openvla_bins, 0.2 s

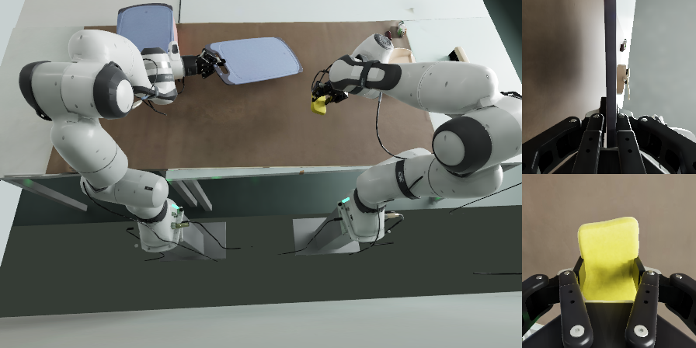R 236 -292 1128, -37 27 89, 92 20 32, 51. L -156 -449 1131, 89 -24 39, 24 -47 -85, 8. Camera 1041, 1 -36 -93

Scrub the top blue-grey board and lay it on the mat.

128 128 128 128 128 128 33 148 109 148 132 122 102 0
